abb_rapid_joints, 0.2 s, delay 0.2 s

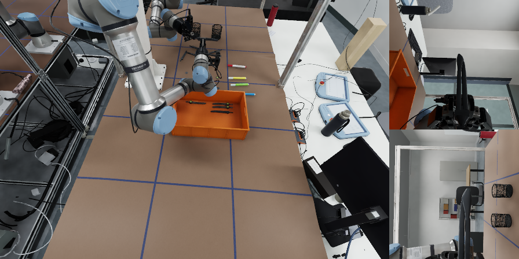R joints 37 -62 86 26 114 115, 398 -65 342, 1 100 -1, 0 -1 -100, 30. L joints -6 -119 -102 -181 -53 -97, 342 -23 340, 65 -76 -1, 1 -1 100, 5. Camera 394 -1140 1009, -1 56 -83, 100 6 3
T_ROB_R: MoveAbsJ [36.9,-62.1,85.6,25.5,114.3,115.0], vmax, fine, tool0;
T_ROB_R: g_MoveTo 30.4;
T_ROB_L: MoveAbsJ [-5.7,-118.8,-102.4,-180.9,-53.0,-96.6], vmax, fine, tool0;
T_ROB_L: g_MoveTo 5.2;

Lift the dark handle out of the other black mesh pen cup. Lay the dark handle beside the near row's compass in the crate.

T_ROB_R: MoveAbsJ [35.9,-60.3,84.5,25.3,113.3,114.7], vmax, fine, tool0;
T_ROB_R: g_MoveTo 30.0;
T_ROB_L: MoveAbsJ [-5.0,-120.7,-101.1,-181.0,-51.9,-96.1], vmax, fine, tool0;
T_ROB_L: g_MoveTo 0.1;
